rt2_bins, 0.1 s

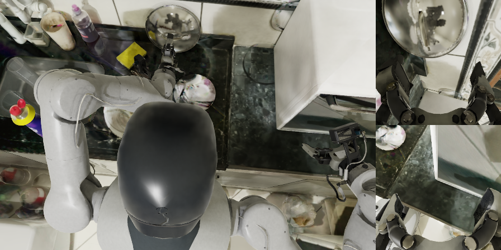R 256 -440 257, 77 31 -56, 40 -92 3, 121. L 582 66 181, 96 0 -28, 28 0 96, 99. Camera 18 -44 1008, 30 2 -95, 10 -100 1

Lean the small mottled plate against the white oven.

0 128 138 128 130 132 129 30 124 135 129 135 129 124 44
